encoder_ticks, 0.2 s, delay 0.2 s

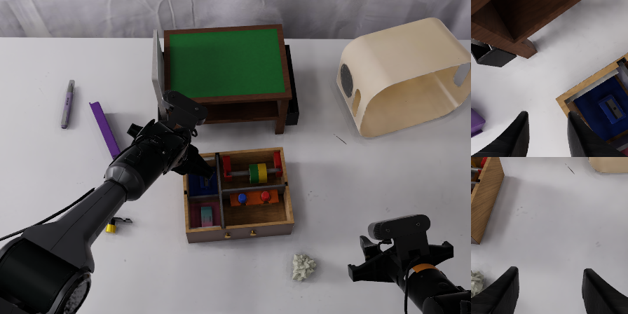R joints 6 60 -23 6 14 -6, 259 -230 138, 68 18 -71, 25 -97 -1, 50. L joints -29 111 -83 15 44 -7, 432 127 110, 42 2 -91, -43 -88 -22, 29. Camera -9 8 972, 45 1 -89, 2 -100 0
2111,2730,1792,2119,2208,1977,50,1718,3313,1108,2219,2552,1964,29

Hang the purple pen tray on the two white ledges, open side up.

2111,2730,1792,2119,2208,1977,50,1772,3313,1113,2259,2572,1751,33
